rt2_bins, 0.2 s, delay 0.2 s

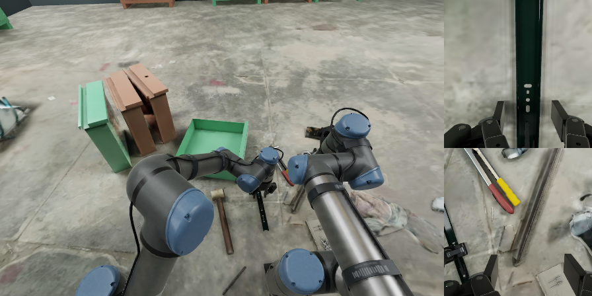R 329 -460 262, 24 -9 -97, -34 -94 0, 68. L 366 -271 16, 0 0 -100, -1 -100 0, 50. Camera -121 -63 912, 68 -4 -74, -7 -100 -1

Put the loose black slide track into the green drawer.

0 128 128 128 128 128 128 57 129 128 128 128 128 128 225
